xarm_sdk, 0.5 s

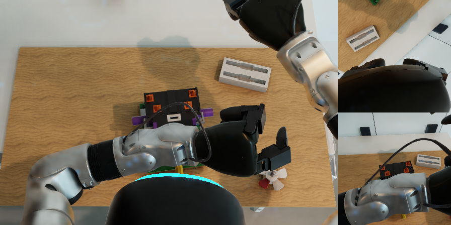R 423 -87 253, 38 26 -89, 46 78 43, 27, tips -30 66 135, -29 100 127, -56 40 57. L 248 -129 230, 69 -62 -37, -52 -78 34, 37, tips 4 60 133, 6 105 135, 43 42 57. Camera 0 0 859, 38 4 -92, 9 -100 -1
right.set_servo_cartesian([422.7, -86.6, 252.5, 154.3, 10.2, 144.3])
right.set_gripper_position(247)
right.move_thumb(-30.4, 66.2, 135.1)
right.move_index(-29.3, 100.2, 126.8)
right.move_middle(-56.4, 40.4, 56.9)
left.set_servo_cartesian([247.8, -128.9, 230.3, 137.2, -59.8, 5.2])
left.set_gripper_position(335)
left.move_thumb(3.7, 59.8, 132.5)
left.move_index(5.7, 105.3, 135.4)
left.move_middle(43.5, 42.1, 57.1)

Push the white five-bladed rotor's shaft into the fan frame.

right.set_servo_cartesian([422.7, -86.7, 252.6, 154.3, 10.2, 144.3])
right.set_gripper_position(300)
right.move_thumb(-30.4, 66.3, 135.1)
right.move_index(-29.2, 99.9, 126.7)
right.move_middle(-56.3, 40.4, 56.8)
left.set_servo_cartesian([225.5, -141.4, 161.5, 160.9, -55.6, -18.7])
left.set_gripper_position(386)
left.move_thumb(3.6, 60.0, 132.5)
left.move_index(5.7, 105.1, 135.4)
